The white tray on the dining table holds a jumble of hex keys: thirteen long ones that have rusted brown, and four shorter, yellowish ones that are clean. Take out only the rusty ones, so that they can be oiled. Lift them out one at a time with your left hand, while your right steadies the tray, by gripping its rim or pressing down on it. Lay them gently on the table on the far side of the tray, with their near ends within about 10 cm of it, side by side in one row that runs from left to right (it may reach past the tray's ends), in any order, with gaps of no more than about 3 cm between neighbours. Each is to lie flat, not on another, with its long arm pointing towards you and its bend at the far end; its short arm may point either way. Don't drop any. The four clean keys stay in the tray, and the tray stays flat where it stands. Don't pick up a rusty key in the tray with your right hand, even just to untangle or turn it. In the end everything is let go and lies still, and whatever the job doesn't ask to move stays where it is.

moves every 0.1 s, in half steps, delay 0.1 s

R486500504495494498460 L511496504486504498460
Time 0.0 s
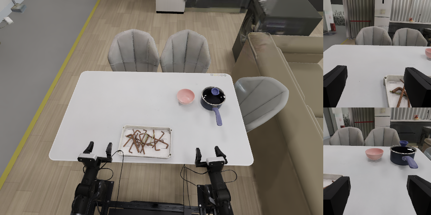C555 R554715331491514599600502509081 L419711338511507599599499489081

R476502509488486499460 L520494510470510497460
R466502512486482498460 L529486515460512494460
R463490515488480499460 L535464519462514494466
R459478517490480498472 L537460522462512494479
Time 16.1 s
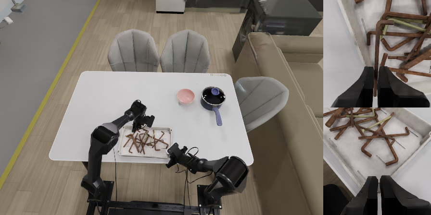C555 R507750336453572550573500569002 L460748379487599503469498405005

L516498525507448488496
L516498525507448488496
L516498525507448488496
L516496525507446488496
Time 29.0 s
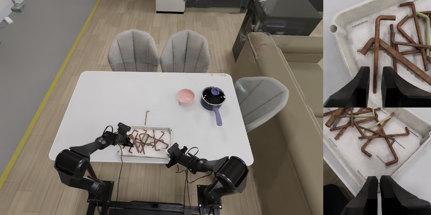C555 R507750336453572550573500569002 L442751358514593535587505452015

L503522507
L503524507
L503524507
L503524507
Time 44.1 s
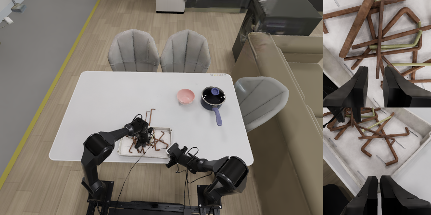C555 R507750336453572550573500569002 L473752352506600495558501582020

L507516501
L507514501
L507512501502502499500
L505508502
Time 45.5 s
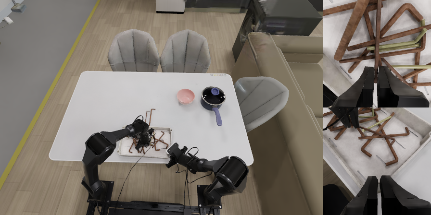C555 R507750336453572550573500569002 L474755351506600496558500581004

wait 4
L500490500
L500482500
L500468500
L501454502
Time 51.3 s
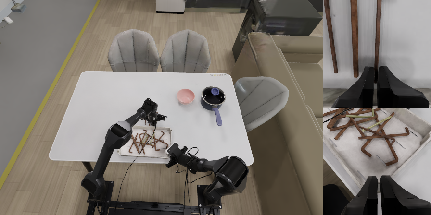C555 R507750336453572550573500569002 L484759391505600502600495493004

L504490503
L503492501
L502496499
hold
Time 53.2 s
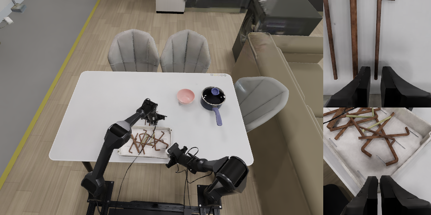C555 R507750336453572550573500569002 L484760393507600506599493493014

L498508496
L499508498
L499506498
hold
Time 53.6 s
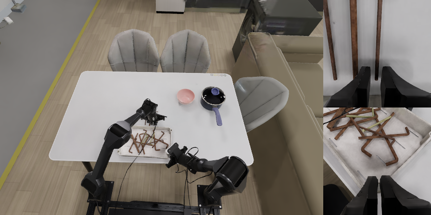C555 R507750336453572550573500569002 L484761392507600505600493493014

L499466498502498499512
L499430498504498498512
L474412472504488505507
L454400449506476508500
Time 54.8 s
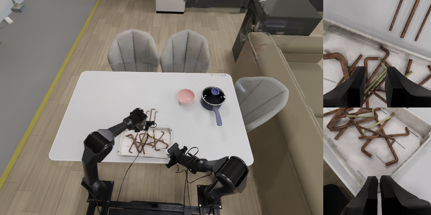C555 R507750336453572550573500569002 L465744371496598518597500526026

L448504449515474508500
L455516459512480507500
L464526470510486507500
L472532478507490506500
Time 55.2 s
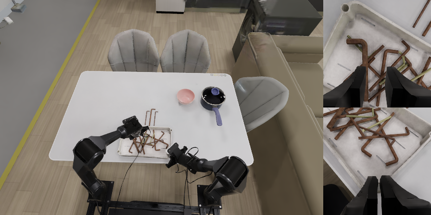C555 R507750336453572550573500569002 L458744362491597524592499540026

L477532484505494506500
L484524490503498507500
L489524496502500508500
L491524500502502508500
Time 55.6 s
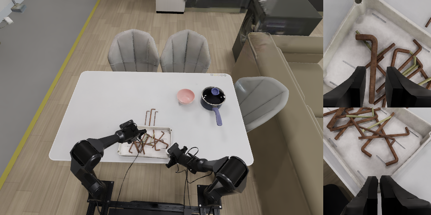C555 R507750336453572550573500569002 L455747359490596526590497544026

L493528499499502507500
L493532499499502507500
L493534499498502510500
L491536500498502510500
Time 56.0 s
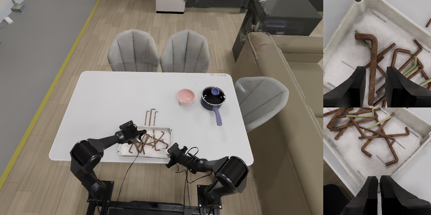C555 R507750336453572550573500569002 L455748359491596528589496545026

L491532500498504510500
L490526498498504510500
L490522498496504511500
L490520498496502511500
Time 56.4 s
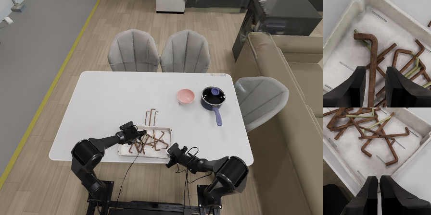C555 R507750336453572550573500569002 L455750359491595528589495545026

L490520498496502511500
L492520497496504511500
L493516499497502508500
L496508500
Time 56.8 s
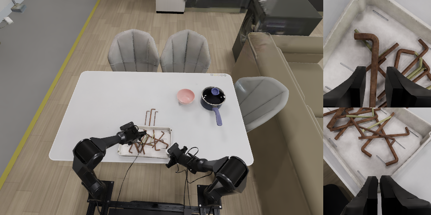C555 R507750336453572550573500569002 L454752359489595528590498544026

L498504501
hold
hold
hold
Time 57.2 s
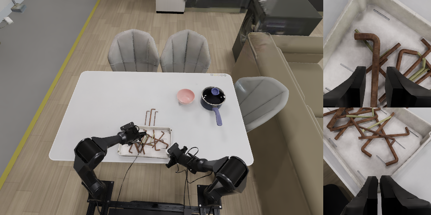C555 R507750336453572550573500569002 L454753359487595527590499543026

hold
L498508501
L499514503
L497518504
L499514503
L498516501
L496518500
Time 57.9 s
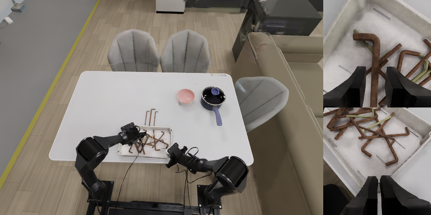C555 R507750336453572550573500569002 L454754360487595527590500543026

L494518501
L496516500
L496516500
L495512498
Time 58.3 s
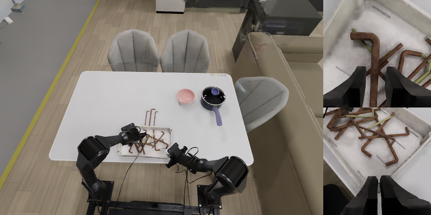C555 R507750336453572550573500569002 L454757360487595527590500543026

L495508498
L495504498
L495504498
L495504498
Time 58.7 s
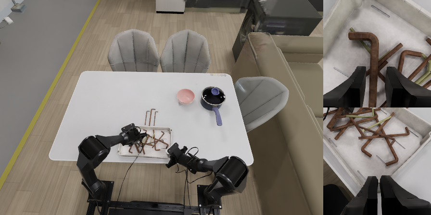C555 R507750336453572550573500569002 L454757360487595528590499543026

L495504498
L495504498
L494504496
L494502496498500501474
L494502496499500503474
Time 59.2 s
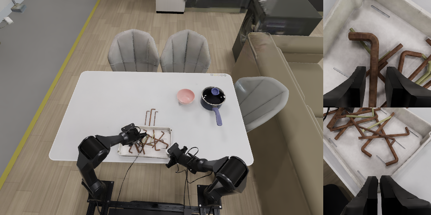C555 R507750336453572550573500569002 L454757360487595528590499543019

L498504496498500501488
L501502497498502501491
L501502497500502500491
L501502497500502500491
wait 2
L499492498
L499484498
L499466498
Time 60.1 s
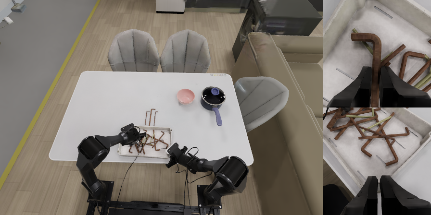C555 R507750336453572550573500569002 L453757360487595527590500543010

L502450499
L501436502
L505428506
L509444509
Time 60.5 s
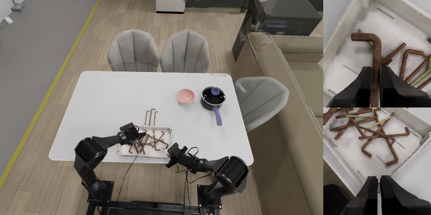C555 R507750336453572550573500569002 L452753359486596526591502542010

L508462507
L508476507
L508478507
L509478509
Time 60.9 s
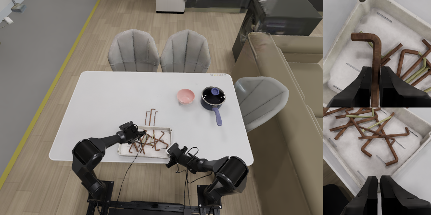C555 R507750336453572550573500569002 L452750359486596526590502543010

L509478509
L506482508
L504488505
L501494502
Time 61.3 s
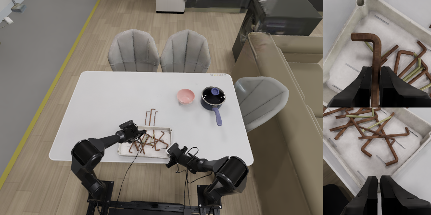C555 R507750336453572550573500569002 L453748360487595527590500543010

hold
hold
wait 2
L505492531500504500491
L511484557499506498491
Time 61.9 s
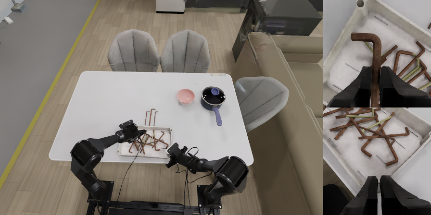C555 R507750336453572550573500569002 L453747360488595527591500543010

L510486555498506501491
L508498560498514501491
L509506566496520500491
L511508581496524497491
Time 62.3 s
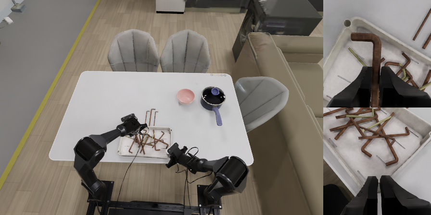C555 R507750336453572550573500569002 L455744370489596528592499538010

L510506559499518498491
L513504560499518498491
L514502568501520497491
L519500584502526495491
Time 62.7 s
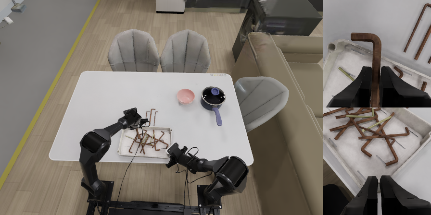C555 R507750336453572550573500569002 L457746380493596526596500528010

L512498563502518495491
L512496563502520495491
L516494572504522494491
L521492587506526493491
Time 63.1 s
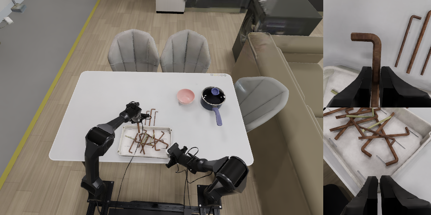C555 R507750336453572550573500569002 L458747391497597525599499516010

L516490563506518493491
L517488565506518493491
L519486573507518492491
L521484583509522491491
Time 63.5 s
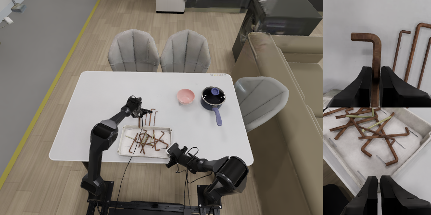C555 R507750336453572550573500569002 L460749402501597524600497505010

L515480561509516491491
L514490549510510493491
L515494542510506493491
L517496541509504491491
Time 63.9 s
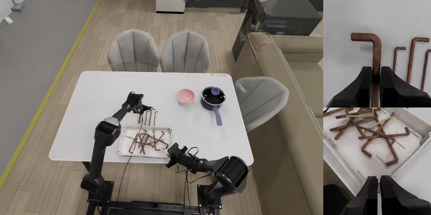C555 R507750336453572550573500569002 L461753410504597524600497495010

L516492539509504491491
L513482532509502491491
L512478525512502492491
L511478519512500492491
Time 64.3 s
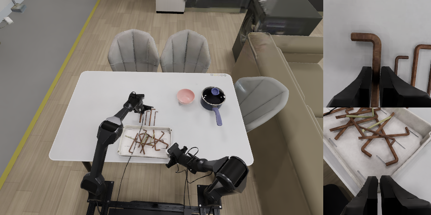C555 R507750336453572550573500569002 L462757414505597522600497493010

L513478518512500492491
L511482519512498492491
L513486518512498492491
L513484518511498490491
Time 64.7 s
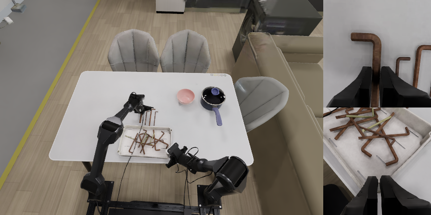C555 R507750336453572550573500569002 L462759414505597522600497493010

L512480516511500490491
L511478515512500492491
L509478514510498493491
L510476513509498491491
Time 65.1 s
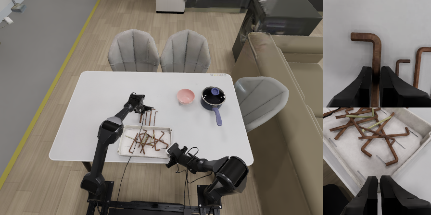C555 R507750336453572550573500569002 L462760415506597524600496492010

L510476511507498492491
L509478509508498494491
L506478508506498495491
L506480508505500497491
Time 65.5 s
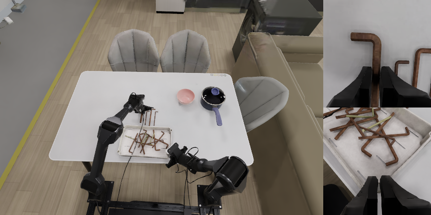C555 R507750336453572550573500569002 L463760415507597525600495493010

L505482506
L503486507
L503488505
L503492505
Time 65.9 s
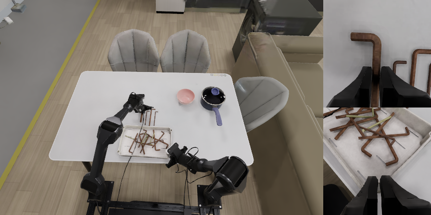C555 R507750336453572550573500569002 L463758415508596526600494493010

L502496504
hold
hold
hold
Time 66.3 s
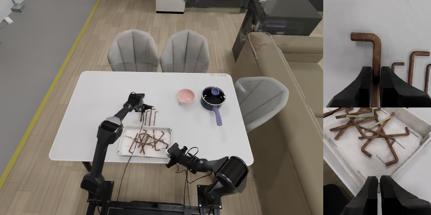C555 R507750336453572550573500569002 L463757416508596527600493493010

hold
L499508498
L499516498
L499520498
L497522499
L499524498
L498524496
L498524496
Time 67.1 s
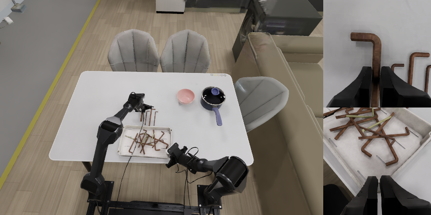C555 R507750336453572550573500569002 L464758417509596528599493493010

L498522496
L498520496498498501514
L497520495498498501511
L497518495497498499507
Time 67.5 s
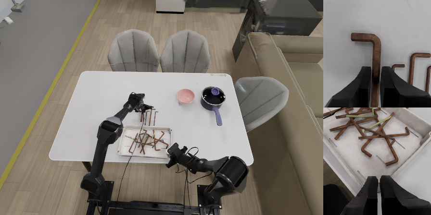C555 R507750336453572550573500569002 L464758417509596528599493493016

L496516495
L498512496
L498510496
L498508496
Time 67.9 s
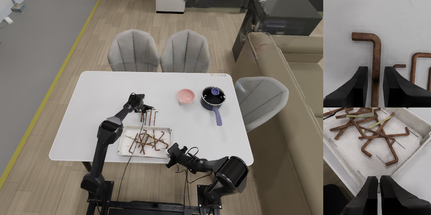C555 R507750336453572550573500569002 L463759417509596528600493493020

L499506498
L498468492
L496434486498502501500
L490428460497506504500
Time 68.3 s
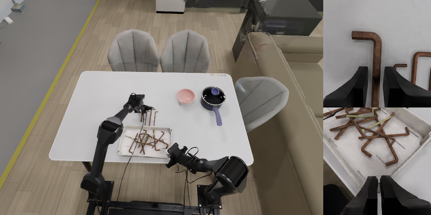C555 R507750336453572550573500569002 L463759416508596527600493493020

L488430437495510504500
L487442424494512505500
L484466415492514506500
L486480409490516507500
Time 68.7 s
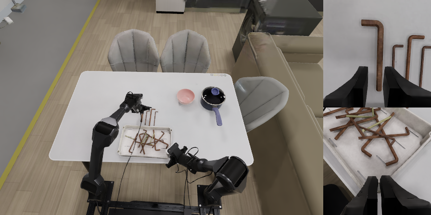C555 R507750336453572550573500569002 L460749407507597525599495490020

L487490407490516507500
L496494440494512505500
L496496440494512505500
L492500431492514506500
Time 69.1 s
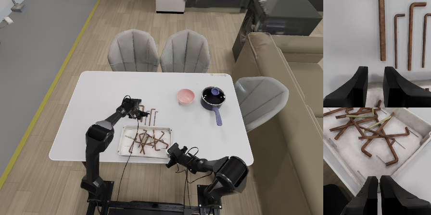C555 R507750336453572550573500569002 L458746394506598520599497484020

L486502414490516507500
L491504438492514506500
L492506435492514506500
L490506427489514505500
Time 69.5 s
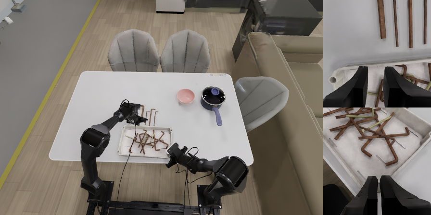C555 R507750336453572550573500569002 L456745384505599517598499478020

L485508412487516506500
L490510436489512505500
L489514434489512505500
L489520424487514506500
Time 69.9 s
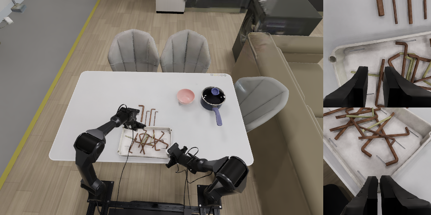C555 R507750336453572550573500569002 L454744373504599513596500472020

L486522414486514507500
L490520436487512506500
L492532451489508505500
L494542459489506505500
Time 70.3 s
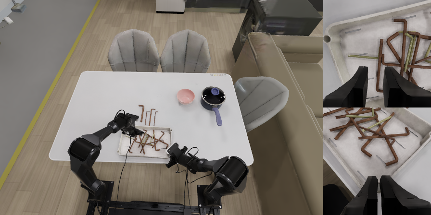C555 R507750336453572550573500569002 L452744363504599511594500466020

L494548459489506505500
L494546463489504505500
L495536471491504504500
L496534478491502504500
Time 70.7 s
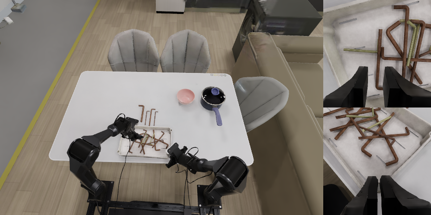C555 R507750336453572550573500569002 L451748359503599510593500464020

L498534481491502504500
L497536484491502504500
L496540482489502505500
L496544482489502505500
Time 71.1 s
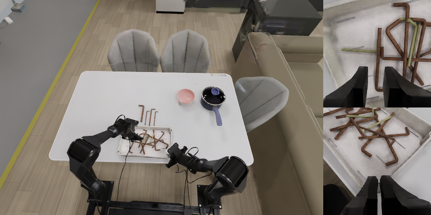C555 R507750336453572550573500569002 L451750359504599511593500464020

L495544480487502506500
L495540480487502506500
L495534480487502506500
L496530482488502508500
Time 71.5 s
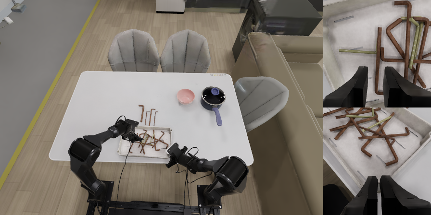C555 R507750336453572550573500569002 L451752358505599511593500464020

L495530480488502508500
L493528481487502506500
L493522486489500505500
L495514489493500503500
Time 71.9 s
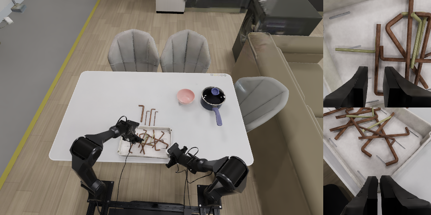C555 R507750336453572550573500569002 L451754357503600508593500463020

L496506491
L497502495
L498500496
hold
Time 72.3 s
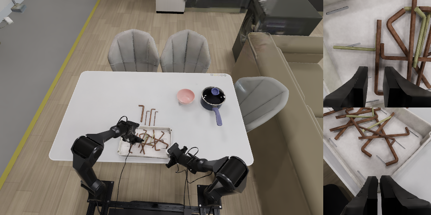C555 R507750336453572550573500569002 L451755356502600506593500463020

hold
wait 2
L500508500
L501516502
L501520502
